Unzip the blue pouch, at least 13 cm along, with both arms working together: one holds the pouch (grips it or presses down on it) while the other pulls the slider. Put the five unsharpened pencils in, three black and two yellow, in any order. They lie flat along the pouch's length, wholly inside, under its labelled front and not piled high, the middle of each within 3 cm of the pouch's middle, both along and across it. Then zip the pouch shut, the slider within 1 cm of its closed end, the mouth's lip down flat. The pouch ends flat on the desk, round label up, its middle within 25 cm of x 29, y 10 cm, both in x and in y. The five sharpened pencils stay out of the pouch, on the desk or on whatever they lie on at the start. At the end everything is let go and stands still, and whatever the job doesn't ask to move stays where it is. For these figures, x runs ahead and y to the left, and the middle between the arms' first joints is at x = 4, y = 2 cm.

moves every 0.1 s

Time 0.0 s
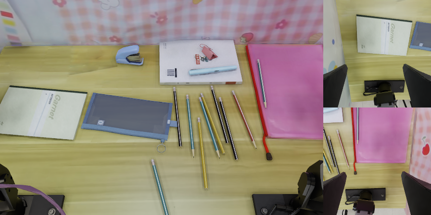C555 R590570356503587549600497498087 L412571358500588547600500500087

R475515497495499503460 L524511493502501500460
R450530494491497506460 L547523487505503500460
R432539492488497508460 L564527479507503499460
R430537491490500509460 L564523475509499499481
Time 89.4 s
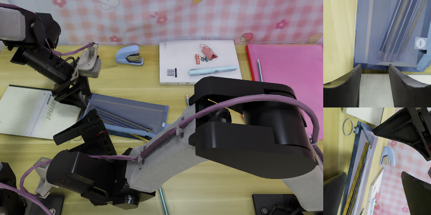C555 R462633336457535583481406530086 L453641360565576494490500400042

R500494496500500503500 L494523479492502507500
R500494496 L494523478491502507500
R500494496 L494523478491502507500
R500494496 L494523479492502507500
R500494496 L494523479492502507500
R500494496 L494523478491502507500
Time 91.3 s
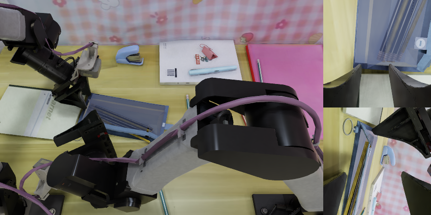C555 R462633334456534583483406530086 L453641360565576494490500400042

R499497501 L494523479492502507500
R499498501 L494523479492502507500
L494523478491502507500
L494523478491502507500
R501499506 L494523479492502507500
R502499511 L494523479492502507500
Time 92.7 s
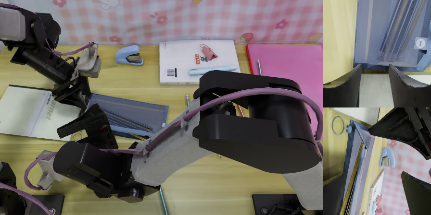C555 R462633338454534582485406531086 L453641360565576494490500400042

R505512507500500495500 L494523478491502507500
R505511507500500496500 L494523478491502507500
R505510507500501496500 L494523479492502507500
R505510507500501496500 L494523479492502507500
R505509507500501496500 L494523478491502507500
R505509507500501496500 L494523478491501507500
R505509507500501496500 L494523479492502507500
R505509507500501496500 L494523478491502507500
R505509507500501496500 L494523478491502507500
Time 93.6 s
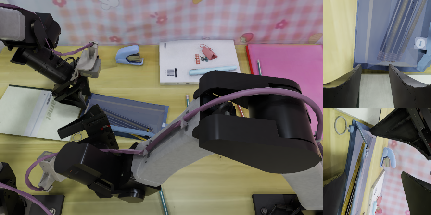C555 R462633338454535582484406531086 L453641360565576494490500400042

R504509507501501496500 L494523479492502507500
R504509506500501496500 L494523479492501507500
R503509504500501497500 L494523478491502507500
R503509504 L494523477491502507500
R503509504 L494523478491501507500
R503509504 L494523478491502507500
R503509504 L494523478491502507500
R503509504 L494523479492502507500
R503508504 L494523479492502507500
R506500499501501499500 L494523478491502507500
R510493495502501501500 L494523478491502507500
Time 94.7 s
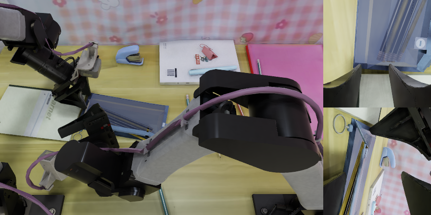C555 R463633339455535582483406530086 L453641360565576494490500400042

R517494493 L494523479492502507500
R523495491 L494523479492502507500
R516495496 L494523478491502507500
R507495501 L494523478491502507500
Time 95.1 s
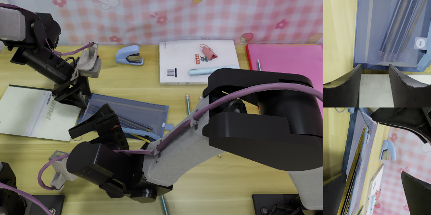C555 R469633339456534583482406529086 L453641360565576494490500400042

R502495506 L494523479492502507500
R502495511 L494523478492502507500
R501496512 L494523478491501507500
R499496511 L494523478491502507500
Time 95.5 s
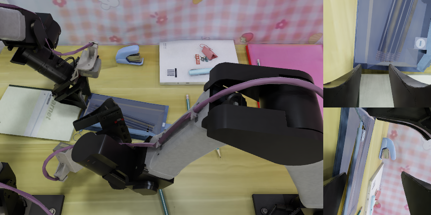C555 R470633344458534584484406530086 L453641360565576494490500400042

R497496509 L494523478491502507500
R496497509500497501500 L494523479492502507500
R496497504500497501500 L494523478492502507500
R495497499500497501500 L494523478491502507500
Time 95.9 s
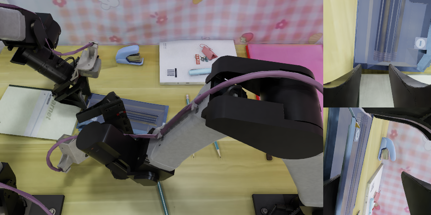C555 R471633348458534584483406530086 L453641360565576494490500400042

R495497496500497501500 L494523478491501507500
R495497495 L494523478492502507500
R495497495 L494523478491502507500
R495497495 L494523478491502507500
R495497495 L494523478492502507500
R495496495 L494523478492502507500
R496496496 L494523478491501507500
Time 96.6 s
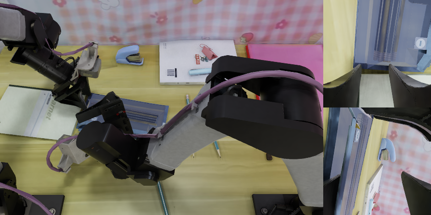C555 R471633348457534584483406530086 L453641360565576494490500400042

R497497497 L494523478491502507500
R497496497 L494523478491502507500
R497497497 L494523479492502507500
R498497497 L494523478492502507500
R498497497 L494523478491502507500
R498497497 L494523478491502507500
R498497497 L494523479492502507500
R498497497 L494523479492502507500
R498497498 L494523478491502507500
R498497498 L494523478491501507500
R498497499 L494523479492502507500
R498497499 L494523478491502507500
R498497498 L494523478491502507500
R498497498 L494523479492502507500
R498497499 L494523479492502507500
R498497499 L494523478491502507500
R496495486 L494523478491501507500
R494493474 L494523479492501507500
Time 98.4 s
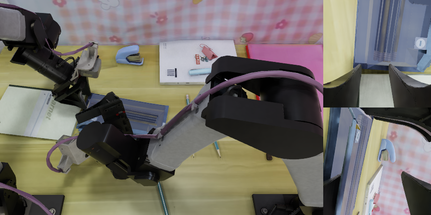C555 R470633347457534583482406530086 L453641360565576494490500400042

R498490461499500502500 L498522478492502507500
R503487454499500504500 L502521477491502506500
R525482458491510511500 L506521475491502506500
R546475466484520515500 L510521474491502505500
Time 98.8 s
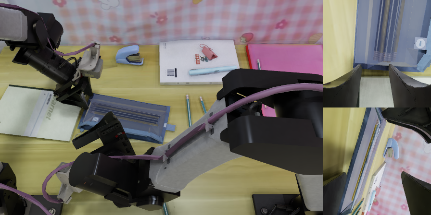C555 R475633332459543581473410535086 L454641360565576493489500401042

R555468477476532526500 L507520475492502505500
R551466483472539536500 L504519476492501505500
R532471493469545542500 L500507488496500503500
R512476499467547546500 L498495499499499500500
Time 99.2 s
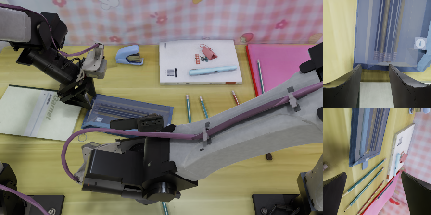C555 R496627327483562577500422563086 L456641360565576493489500401042

R501484507465549545500 L498481499
R500489509463548541500 L500466499
R497491509462546538500 L500462496503486499500
R495490509462544535500 L500465492506472499500
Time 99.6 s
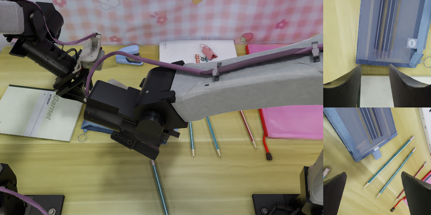C555 R502627332495583555556456571086 L456632360566575499495504400042

R493488508462542533500 L498480477501459498500
R492487508462541532500 L495498464492450497500
R492488507462540531500 L493510459487445497500
R492488508461540530500 L491514460486442497500
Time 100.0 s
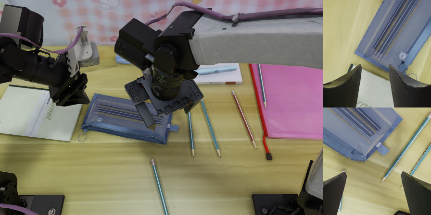C555 R505627337489597523590500544086 L457625353564570533537510408042

R489494508461539528500 L489514464487440497500
R484500510462537527500 L485514469489437497500
R477512506472525519500 L482515473492435497500
R472520502483514513500 L479514478495433498500
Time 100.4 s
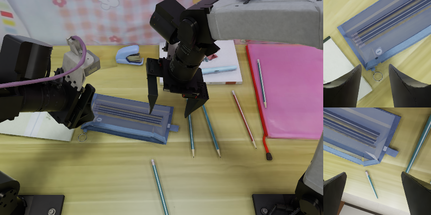C555 R503629342470595500595530506086 L458626341545571554576500436042

R479514497490506506500 L476523486497442499500
R489508495493503502500 L474530495500452500500
R494504495496502500500 L475525501502467502500
R496502497 L481515503503479502500
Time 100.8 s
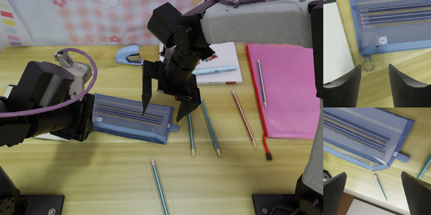C555 R500631342466594496594534501086 L455632337525573564594497467042

R497503497 L486508504503487503500
R497503498 L488508502502491503500
R497503498 L489508501502494504500
R497503498 L490508500502495504500
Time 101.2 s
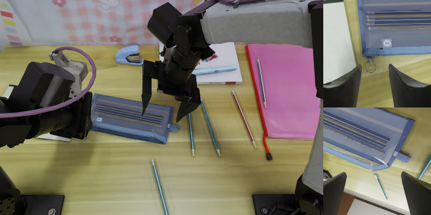C555 R500631342466594496594534500086 L454632338521572566596496474042

R497503498 L490508500502495504500
R497503498 L490508500501495504500
R497503498 L491508499501496504500
R498501499 L491508499501496504500
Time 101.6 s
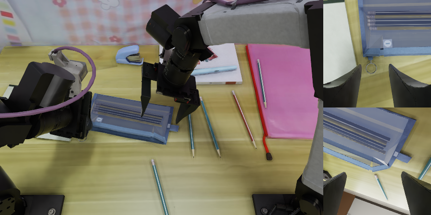C555 R500632341467594495594533499086 L454632338520572567597496475042

L491508499501496504500
L491508499501496504500
R499499501 L491508499501496505500
R499499501 L491508499502496505500
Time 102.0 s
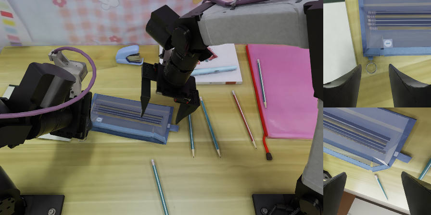C555 R500632341467594495594533499086 L454632338519572567597497475042

L491508500501497504500
L491507500501497504500
L493506500501497503500
L493505500501498503500
L493505500501497503500
L493505500501497503500
L493505500501497503500
R499499501 L493505501501497503500
R499499501 L493505501501497503500
R499499501 L493506500501497503500
R499498501 L493505500501498503500
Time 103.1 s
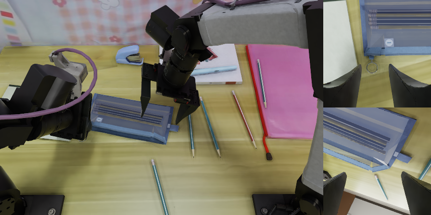C555 R500633341467594495594533499086 L454633338519572567597498476042

R499501501500500501460 L492515503501498503488
R498503502500500501460 L492525506501499503488
R499505502500500501460 L490529503500499504493
R499507502500500501460 L489528499498500505500
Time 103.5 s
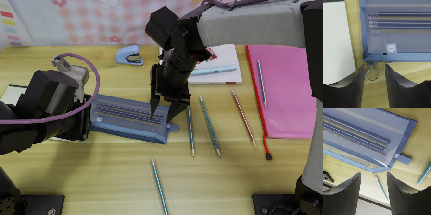C555 R499633341466594495594534499030 L454638340519570569597497477031

R500508502500500500460 L492520498499500504500
R501509501500500500481 L493517499499500504500
R502516501 L491518495497500505500
R503521500 L488519491496500506500
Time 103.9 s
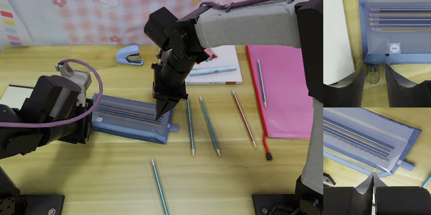C555 R497635343464593497593536500000 L453642340518572567597498476031

R507526496 L489515492497500505500
R510527493497500496500 L491511495498500504500
R515528492497500494500 L491511495498500504500
R520529492497500491500 L491511495498500504500
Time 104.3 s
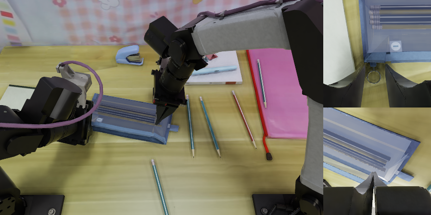C555 R497640343465594496594535500000 L453642339518572567597499476031

R526534491496499488500 L491511495498499504500
R532541489495499485500 L491511495498499504500
R531540489495500486500 L491511494498499504500
R531539489496499486500 L491510494498499504500
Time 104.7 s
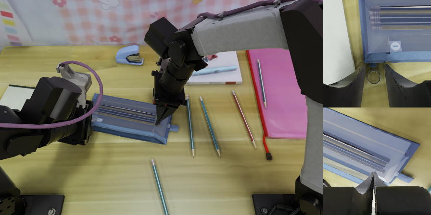C555 R497641343465593495594535499000 L453642339518572567597499475031

R531538489496499486500 L491511494498499504500
R531538489496499486500 L491511494498499504500
R531537489496499486500 L491511494498499504500
R531537489496499486500 L491511494497499504500
R531537489496499486500 L491511494497499504500
R531537489496499486500 L491511494498499504500
R531537488496499486500 L490510494498499504470
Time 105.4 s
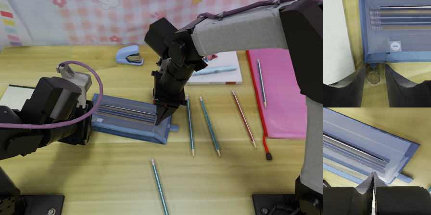C555 R497641343465593495594535499000 L453642340517572568597499476022

R530537488496499486500 L489510493498499504470
R531537488496499486500 L491511493497500503487
R531537489496499486500 L491511492497500503493
R531537489496499485500 L491511492497500503493
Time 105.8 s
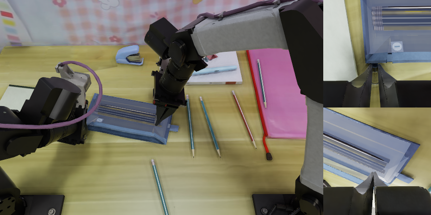C555 R497641343465593495594535499000 L453642340517571568597499476009

R531537489496499486500 L491511493497499503492
R531537489497499486500 L491511493497499503493
R531537489496499486500 L491511493497500504493
R531537489496499485500 L491510493497500503493
R531537489496499485500 L491511493497499503493
R531537489497499486500 L491511493497499504493
R530537490497499486500 L492511493497499504493
R531537489496499485500 L492511493497500503493
R531537489496499485500 L492510493497500503493
R531537489497499486500 L492511492497500504493
R530537490497499486500 L492510493497499504493
R531537489496499485500 L492510493497499504492
R531537489496499485500 L492511493497500503493
R531537490497499486500 L492511493497500503493
R530537490497499486500 L492511492497500503493
R531537489496499485500 L492511493497499504493
R531537489496499485500 L504503495499500501493
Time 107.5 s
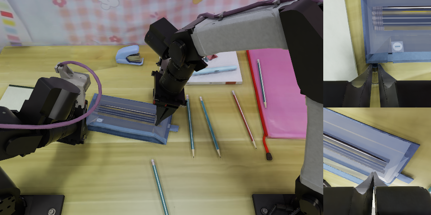C555 R497641343465593495593535499000 L452642340517571568597499476009

R531537489497499486500 L516496498500500498493
R530537490497499486500 L526494497
R531537489496499485500 L534492496501500496493
R531537489497499485500 L539492494501500496493
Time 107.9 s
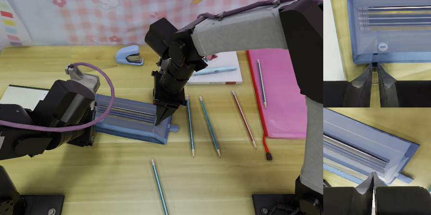C555 R497641343464593495593536499000 L458642338517572568597500475009

R531537490497499485500 L541494493500499496493
R531537490497499485500 L544494492500499496492
R531537490497499485500 L545494492500498495492
R531537490497499485500 L545493492501498495492
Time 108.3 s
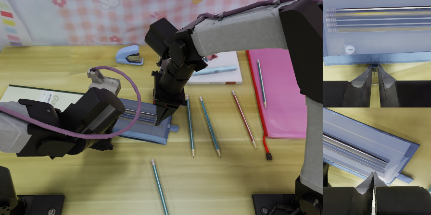C555 R497641343464593495593536499000 L470642336517572567597501475009

R531537490497499485500 L545493492501498495492
R531537490497499485500 L545493492500498495492
R531537490497499485500 L546493491500498495492
R531537490497499485500 L547493491500498495492
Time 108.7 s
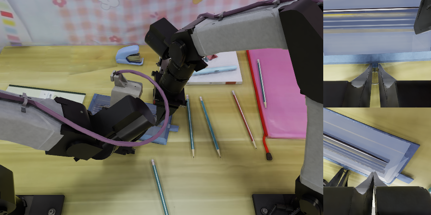C555 R497641343464593494593536499000 L482642333517572567597501475009

R531537490497499485500 L548493490500498495492
R531537490497499485500 L547493490501498495492
R531537490497499485500 L547492490501498494492
R531537490497499485500 L543492491501499494492
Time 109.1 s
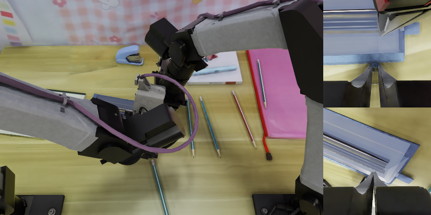C555 R497641343464593494593536499000 L494642331517572567597501475009

R531537490497499485500 L540491491501499493492
R531537490497499485500 L539490491500499493492
R531537490497499485500 L539490491500499493492
R531537490497499485500 L532490493500499493492
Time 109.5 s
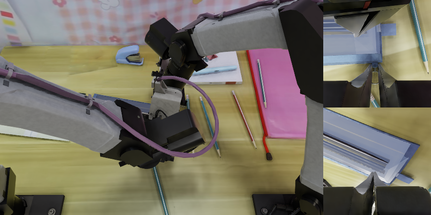C555 R497641343464593494593536499000 L501642329517572567597500476009

R531537490497499485500 L523490494501499493492
R531537490497499485500 L514493497501499495492
R531537490497499485500 L506495499501499498492
R531537490497499485500 L506495499
R531537490497499485500 L507495499501499497492
R531537490497499485500 L507495499
R531537490497499485500 L507495499
R531537490497499485500 L507495498
R531537490497499485500 L507495498
R531537490497499485500 L507495499
R531537490497499485500 L507495499
R531537490497499485500 L507495499
R531537490497499485500 L507495499
R531537490497499485500 L507495499
R531537490497499485500 L507495499
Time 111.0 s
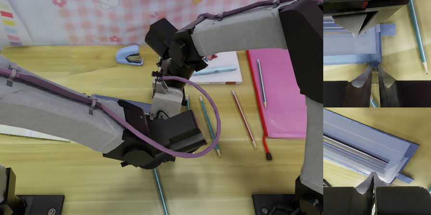C555 R497641342464593494593536499000 L502642329516572567597500476009

R531537490497499485500 L507495499
R531537491497499485500 L506495499
R531537491498499485500 L506496499
R531537491498499485500 L506496500
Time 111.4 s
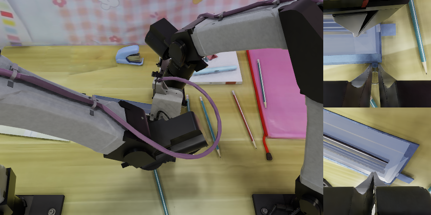C555 R498641342464593494593536499000 L502642329516572568597500477009

R531537491498499485500 L506496500
R531537491498499485500 L506496500
R531537491498499485500 L506496500
R531537491498499485500 L506496500
R531537491498499485519 L505497500500500499521
R531537491498499485519 L505499500500500500521
R531537491498500485515 L504495500500500500517
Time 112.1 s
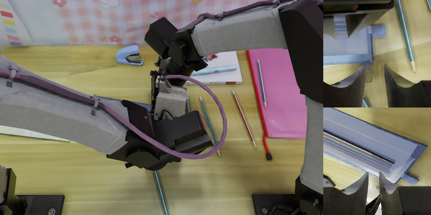C555 R496640342461592493592539499017 L506640328519571568597496477028

R536540493499500482500 L494497502500500504500
R519520497501501489500 L486492500500500506500
R502500502502502496500 L484484499500500506500
R508486501502503495500 L475474501500500504500
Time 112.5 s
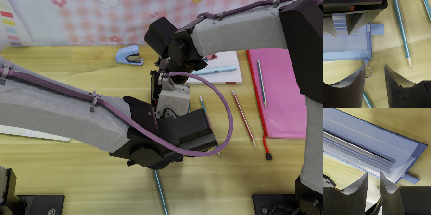C555 R496640342462592492593538498018 L505636327517572567597499477029

R514474499503503495500 L468465505
R524462494509506494500 L454465510500499502500
R530449491517509493500 L441473513499499504500
R538444485522512491500 L429483516499499508500
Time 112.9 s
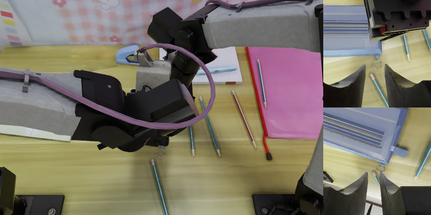C555 R503629337470595499595530496018 L496620329520570568597491479029

R545452479522515488500 L424490515498500511500
R549462480521517485500 L425491513497501511500
R551466481521519484500 L426492512497502511500
R537479493517515488500 L446502506497503511500
